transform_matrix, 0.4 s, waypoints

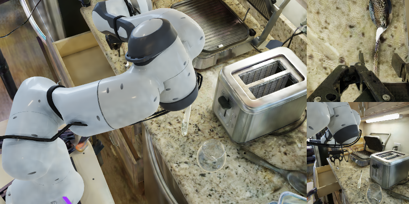R 374 406 28, -2 0 -100, -97 26 2, 49. Camera 47 -547 1052, 25 55 -80, 91 -42 0
matrix: -0.258 -0.966 -0.017 0.374 -0.966 0.258 0.002 0.406 0.003 0.017 -1.000 0.028; gripper: 0.049

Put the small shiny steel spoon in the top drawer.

matrix: -0.261 -0.965 -0.005 0.376 -0.965 0.261 0.001 0.406 0.000 0.005 -1.000 0.003
